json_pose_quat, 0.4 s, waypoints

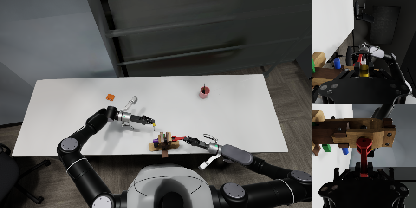R 298 -129 165, 37 93 -1, 2 1 100, 12. L 404 52 193, -20 -98 -9, 3 -10 100, 15. Camera 59 29 1159, 43 0 -90, -5 -100 -2
{"right": {"position": [0.298, -0.129, 0.165], "rotation": [0.127, 0.138, 0.699, 0.690], "gripper": 0.012}, "left": {"position": [0.404, 0.052, 0.193], "rotation": [0.670, 0.735, -0.058, -0.085], "gripper": 0.015}}

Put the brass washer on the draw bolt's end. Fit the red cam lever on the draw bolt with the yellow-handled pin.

{"right": {"position": [0.299, -0.127, 0.166], "rotation": [0.132, 0.137, 0.695, 0.693], "gripper": 0.000}, "left": {"position": [0.400, 0.007, 0.187], "gripper": 0.000}}
